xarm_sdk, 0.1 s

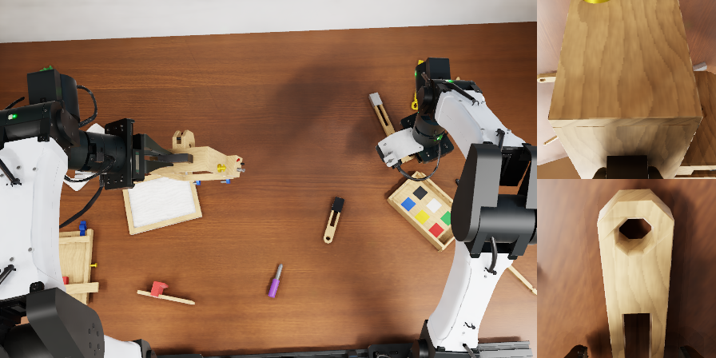R 427 -318 16, 6 -18 -98, 94 34 0, 36. L 333 188 226, 19 -67 -72, 96 -1 27, 14. Camera 27 32 896, 37 -2 -93, -5 -100 0
right.set_servo_cartesian([426.9, -317.7, 16.4, -179.9, 10.8, 109.6])
right.set_gripper_position(324)
left.set_servo_cartesian([333.1, 187.7, 226.2, 159.4, 40.0, 75.9])
left.set_gripper_position(128)

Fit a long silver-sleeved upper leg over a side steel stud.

right.set_servo_cartesian([424.9, -308.6, 14.6, -179.8, 11.2, 111.6])
right.set_gripper_position(328)
left.set_servo_cartesian([333.2, 187.6, 226.3, 159.4, 40.0, 75.9])
left.set_gripper_position(0)
